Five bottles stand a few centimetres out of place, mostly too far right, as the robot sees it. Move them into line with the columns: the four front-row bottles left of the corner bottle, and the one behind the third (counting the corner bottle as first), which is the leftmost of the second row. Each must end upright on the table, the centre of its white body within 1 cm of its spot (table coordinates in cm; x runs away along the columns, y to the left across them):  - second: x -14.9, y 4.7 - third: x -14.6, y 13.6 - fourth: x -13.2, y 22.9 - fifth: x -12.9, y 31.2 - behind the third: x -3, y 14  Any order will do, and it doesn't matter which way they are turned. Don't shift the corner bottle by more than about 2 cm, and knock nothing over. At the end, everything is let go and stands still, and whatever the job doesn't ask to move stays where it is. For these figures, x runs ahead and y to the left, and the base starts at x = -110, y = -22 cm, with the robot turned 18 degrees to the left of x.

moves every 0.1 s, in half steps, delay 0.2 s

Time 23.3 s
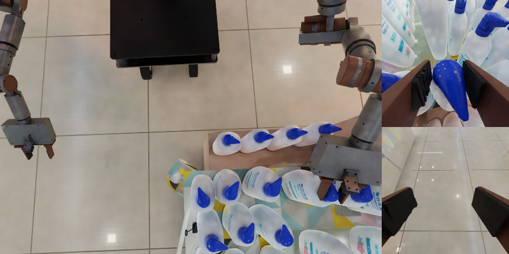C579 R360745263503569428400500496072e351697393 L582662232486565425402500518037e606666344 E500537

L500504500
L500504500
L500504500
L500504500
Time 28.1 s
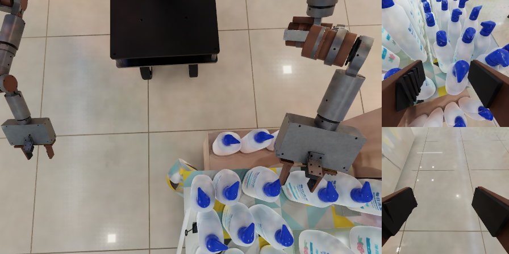C579 R360745263503569428400500496072e351697393 L557651240483564425403500522055e594663337 E500537

L490500501
L492500502
L492500502
L492502502
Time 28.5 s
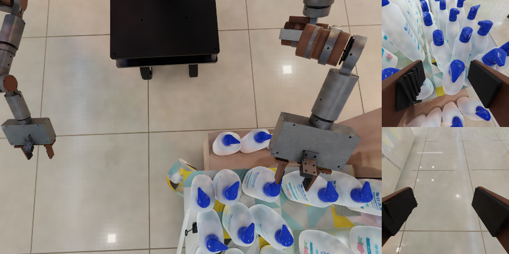C579 R360745263503569428400500496072e351697393 L555651240483564425403500523055e592664337 E500537

L494502502
L496500502500502500500
L496500502
L494500502
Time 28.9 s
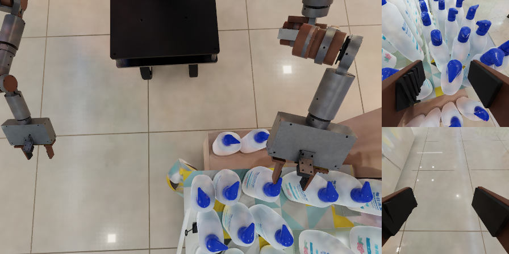C579 R360745263503569428400500496072e351697393 L554651241483564425403500523055e591664337 E500537

L494500502
L496500502
L496502502
L494500502
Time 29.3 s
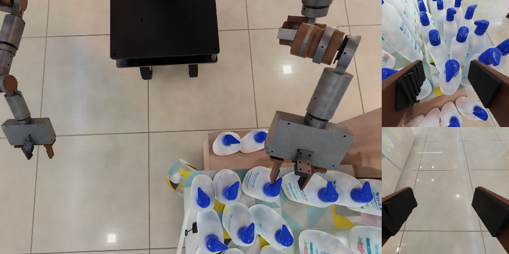C579 R360745263503569428400500496072e351697393 L553651241482564425403500523055e591664337 E500537

L494500502
L494500502
L496500502
L496500500
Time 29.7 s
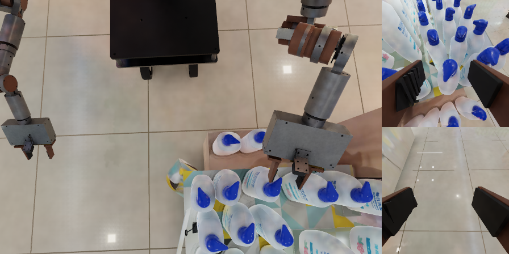C579 R360745263503569428400500496072e351697393 L552651241482564425403500523055e590665337 E500537

Le488504501
Le490504501
hold
hold
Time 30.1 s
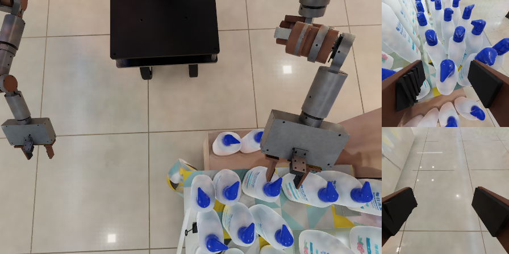C579 R360745263503569428400500496072e351697393 L551651242482564425403500524055e589665338 E500537

hold
L498512494
L497522490
L497524488
L497524488
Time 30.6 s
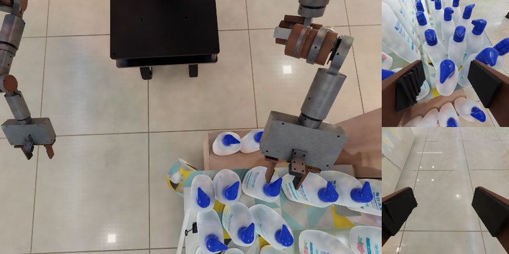C579 R360745263503569428400500496072e351697393 L550653240482564425403500524055e589666338 E500537

L497524490
L497522490
L499518490500500502500
L499516490
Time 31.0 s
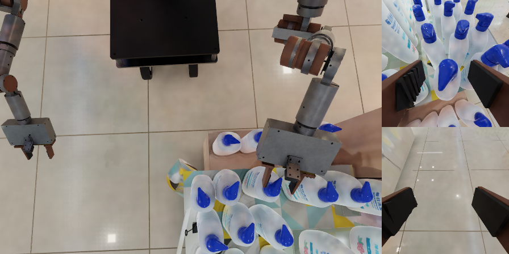C579 R360745263503569428400500496072e351697393 L550658238482564425403500523055e588667340 E500537

L498516492
L498512496
L498510496
L498510494
